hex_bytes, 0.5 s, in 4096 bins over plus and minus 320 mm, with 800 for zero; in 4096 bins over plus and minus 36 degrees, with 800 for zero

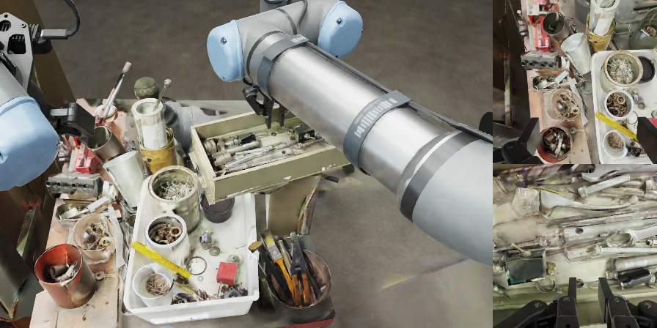R 63 573 680, 0 100 1, -97 1 -25, 22. L -286 438 476, 0 88 48, 100 0 0, 87. Camera 854, 1 72 69, 100 -1 0

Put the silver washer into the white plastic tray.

7D87DD8B08017F9718BFB800800800800800800004
